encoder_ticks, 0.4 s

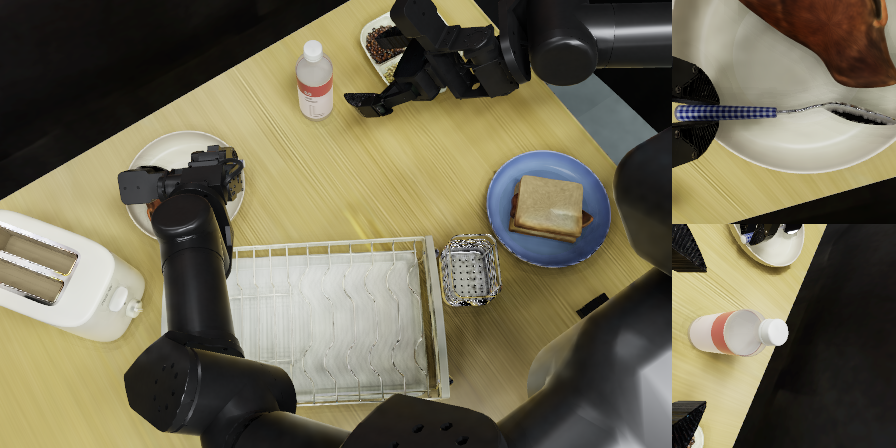R joints -38 -42 64 -100 -64 29 -25, 526 -69 181, 66 38 -65, 50 -87 0, 105. L joints -39 26 -52 -51 135 12 36, 561 173 48, 40 -30 -87, 77 -41 50, 14. Camera 107 256 1056, 25 -17 -95, -56 -83 0
1615,1574,2772,909,1318,2374,1764,105,1604,2343,1456,1463,3583,2188,2455,14

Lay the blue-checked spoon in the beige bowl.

1627,1591,2757,920,1336,2379,1777,105,1609,2328,1482,1482,3559,2203,2457,0
